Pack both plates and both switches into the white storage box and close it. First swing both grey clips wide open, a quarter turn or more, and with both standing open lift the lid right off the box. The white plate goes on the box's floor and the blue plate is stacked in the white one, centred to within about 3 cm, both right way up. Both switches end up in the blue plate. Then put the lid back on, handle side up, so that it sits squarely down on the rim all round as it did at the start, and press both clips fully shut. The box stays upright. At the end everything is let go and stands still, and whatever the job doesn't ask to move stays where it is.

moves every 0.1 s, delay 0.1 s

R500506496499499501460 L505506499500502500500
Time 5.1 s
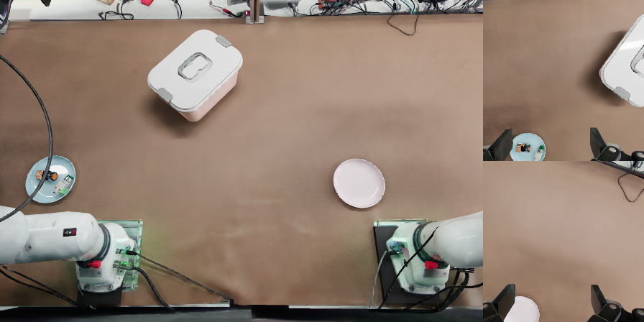C571 R626648405498600504595500533085e642597285 L374636393498600504600502491084e382595275

R499512491499497501460 L509511498500503500500
R499526481497494503460 L520523495500507500500
R498535473497491505460 L528532494500510500500
R497548460496488507475 L540545489500514500500
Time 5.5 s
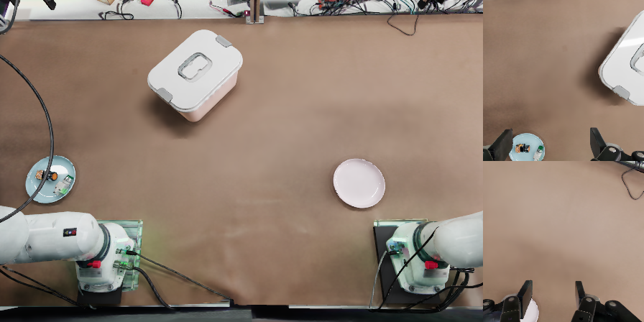C571 R626653403498600501594501535047e642597284 L376640393498600502599502488084e383595275

R497556449495486509485 L547553483500517499500
R498562440494485510500 L552559478501519499500
R498565436494485511500 L554561475501520499500
R498566435494484511500 L555561473501520498500
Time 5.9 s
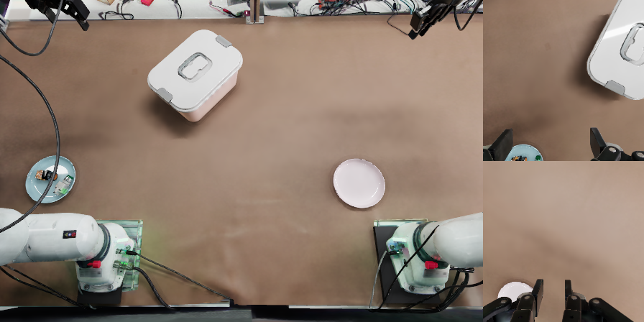C571 R625671392492599492588510547027e644596278 L390657392498600500596502473084e385595273

R498566435495484511500 L555561473501520498500
R497566437495484511500 L554560474501520498500
R496565438495484511500 L554560476501520498500
R496564439495485511500 L553559477501520497500
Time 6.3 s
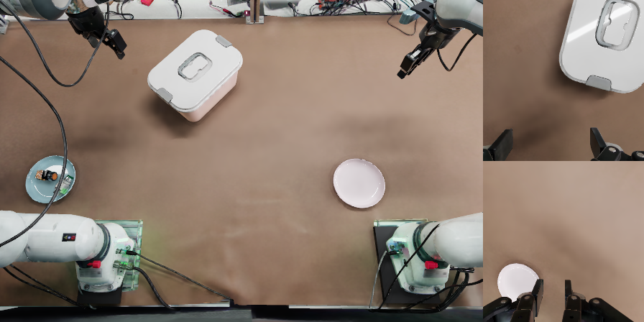C571 R624694375486597482577522560027e645594273 L407678387497600500589502455084e387594270

R496564440495485511500 L553559479500520497500
R495563441495485511500 L545557483500517497500
R495563442495485511500 L539556488500514497500
R494564445495485511500 L527550494500510497500
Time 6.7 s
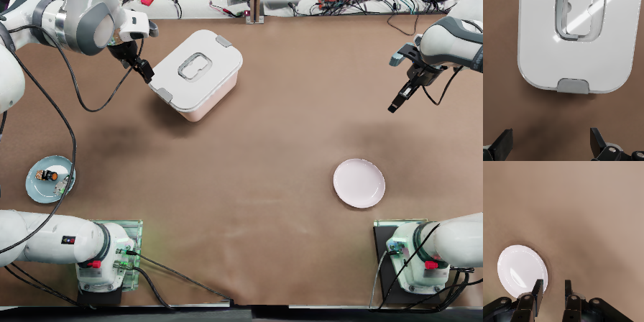C571 R624715358481594471564534569027e646594272 L422696381498600500579502439084e389595271

R494566448494485510500 L518545498500507497500
R492564455495487509500 L510533500500505498500
R491562461496489507500 L506523501501503498500
R490553471497493505500 L505511502501503498500
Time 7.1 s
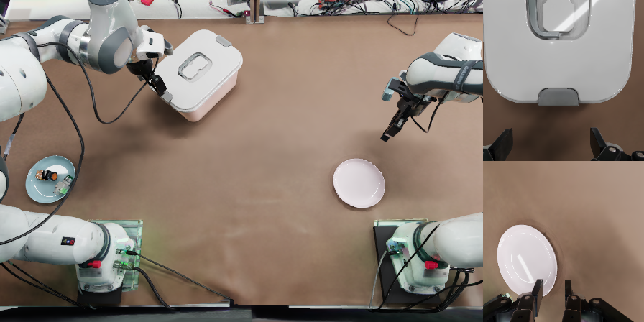C571 R623734342478590462550544575027e645595276 L427710379499600499576500435084e390596276

R489545477499496503500 L504504502501502499500
R489533486500498502500 L504499501
R490523490 L504498501
R492512495 L504498501
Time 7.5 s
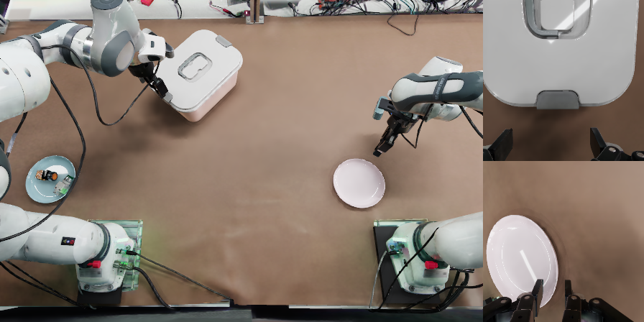C571 R621748334478588459545547576027e642597284 L427712379499600499576500435084e391596277

R494506498 L504498501
R495502500 L503498501
R495501500 L502499501
R495501500
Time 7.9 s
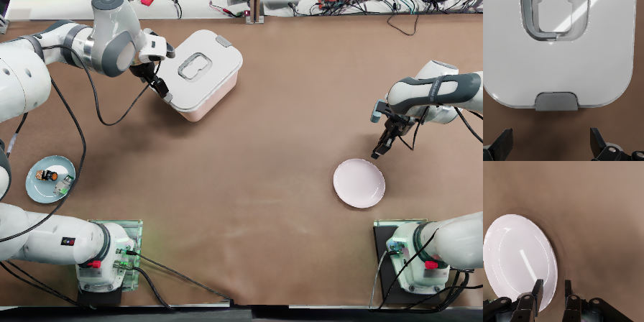C571 R621750334478588458545547576027e642598285 L428712380499600499575500434084e391596277

R495501500
R496501499
R497501499
hold
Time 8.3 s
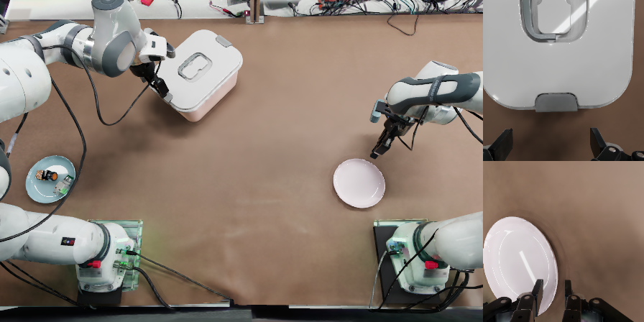C571 R619750334477588459544547576027e641598285 L428712380500600500574500433084e391596277

hold
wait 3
R500505497 L500505500
R499511495 L501511500
R498519492 L502522500
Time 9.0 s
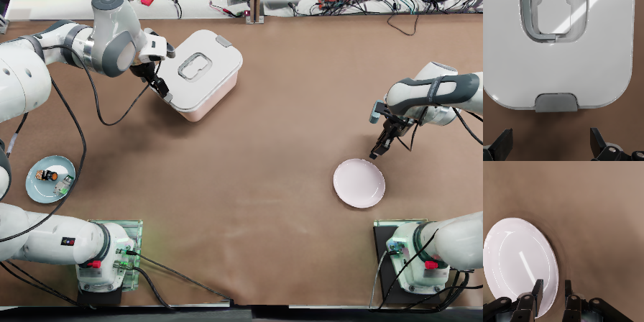C571 R619750333476588460544547576027e641598286 L428712380500600500574500433084e391596278

R496525490 L503533499
R496526490 L504538500
R495524490 L504539500
R495519492 L503531501
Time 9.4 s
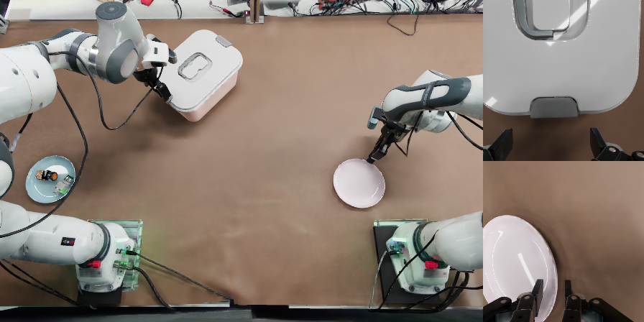C571 R618756331476589460545546577027e640599288 L428719379501600500574500433084e391597280

R495515494 L501524502
R496509496 L500515502
R497506498 L500508502
R497503499 L499505502
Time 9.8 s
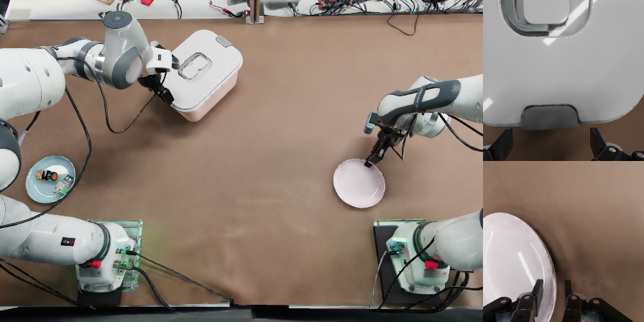C571 R618760329477588460545547576027e638600291 L429725379502600499574498433084e392598284

R497502500 L499504502
R498502500 L499504501
R498502500 L499504501
R498502500 L499504501
R499502500 L498504502
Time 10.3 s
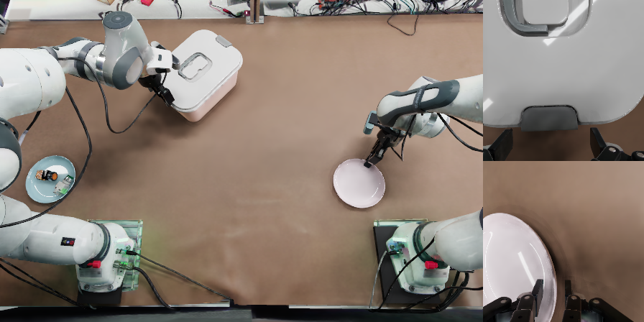C571 R617760329477588460544547577027e638601292 L429726379502600499574498433084e392598284

L498503502
L498502502
hold
hold
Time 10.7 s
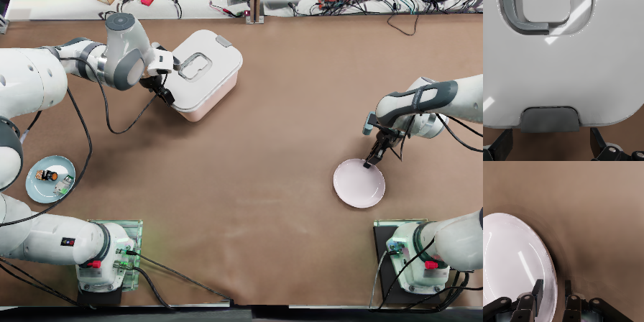C571 R617761328477588459544547577027e638601292 L429727379500600499575500433084e392598285

hold
hold
hold
hold
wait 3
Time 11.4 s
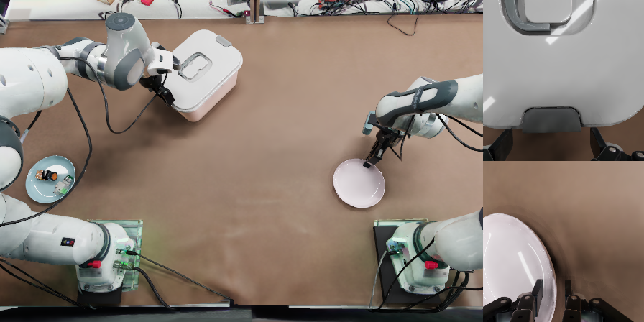C571 R617761329477588460544547577027e638601292 L429727380500600500575500433084e392598285

hold
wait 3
L500500499500500500469
L500500499500500500469
L500500499500500500471
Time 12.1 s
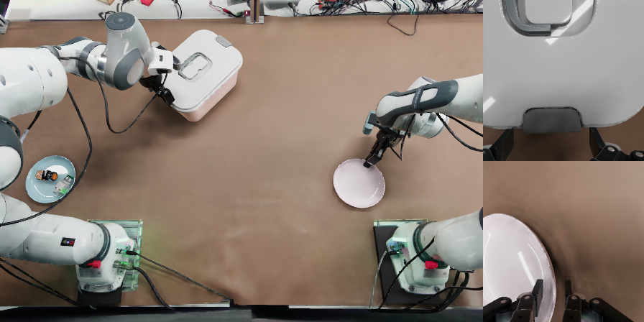C571 R617761329477588460544547577027e638601292 L429726380500600500575500433074e392598285

L500500499500500500488
L500500499500500500489
L500500499500500500489
L500500499500500500489
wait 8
L500500498502500498490
L500500498504500496490
L500501498509500492490
L499501498513500488490
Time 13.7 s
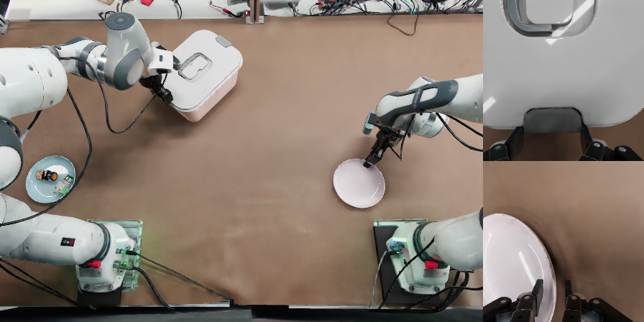C571 R617761329477588459544547576027e638601292 L429726380500600500575500433064e392598284

L499502497518500483490
L498503497521500480490
L498503496522500480490
L496503494520501483490
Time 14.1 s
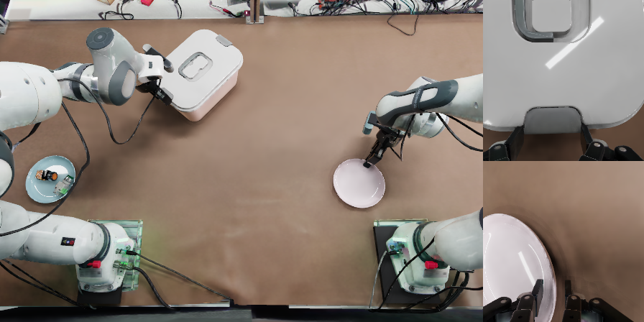C571 R617761329477588459544547576027e638601292 L430727381517597516575498434064e391596279

L494504493516501489490
L494504493515500491490
L494504494512500492490
L494504493512500493490
